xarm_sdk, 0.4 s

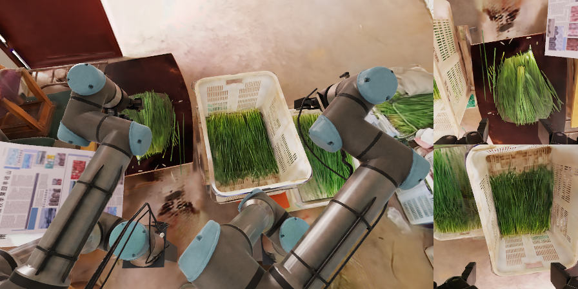R 377 -326 606, 47 3 -88, -1 100 3, 88. L 431 301 529, 39 0 -92, -3 100 -1, 63. Camera -97 8 1248, 47 -3 -88, -2 -100 2
right.set_servo_cartesian([377.1, -325.5, 606.4, 178.0, 28.2, 179.7])
right.set_gripper_position(850)
left.set_servo_cartesian([430.7, 300.9, 529.4, -179.1, 22.9, -178.0])
left.set_gripper_position(611)

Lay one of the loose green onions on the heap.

left.set_servo_cartesian([519.4, 252.1, 373.7, -179.4, 11.7, -174.3])
left.set_gripper_position(145)
